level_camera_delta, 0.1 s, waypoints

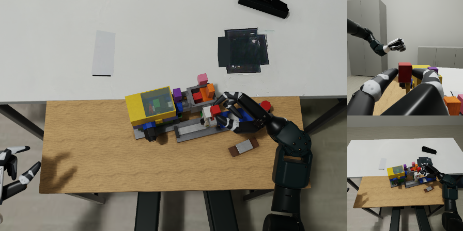R 97 801 257, -95 -24 -19, -19 -1 98, 18, tips 7 75 187, 23 116 185, 7 87 132, -14 98 127, -34 112 121. L -309 789 147, 83 1 55, -46 -54 71, 33, tips 10 99 184, 0 139 196, 15 94 146, 37 102 140, 57 114 131. Camera 1017, 0 96 29, 100 0 0

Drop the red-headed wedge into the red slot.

R502505501498502501482t500500500r500500500 L500500500499501501504t500501499i500499500
